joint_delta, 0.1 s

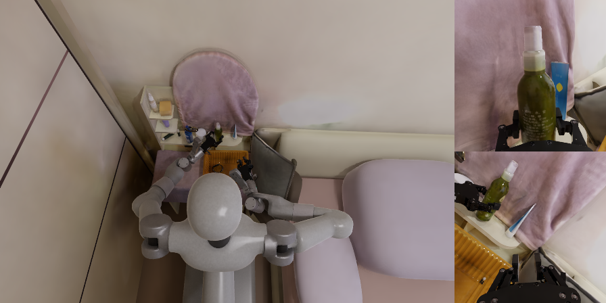R joints 42 57 -90 -128 33 23 -60, 433 -95 229, 96 25 -15, 28 -73 62, 21. L joints -41 21 66 -49 -56 -36 -20, 619 46 173, 72 -67 16, -68 -73 -1, 46. Camera -139 -28 1381, 47 1 -88, 5 -100 1

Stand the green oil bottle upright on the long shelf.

R500500500500500500500501 L502489500523497492490454
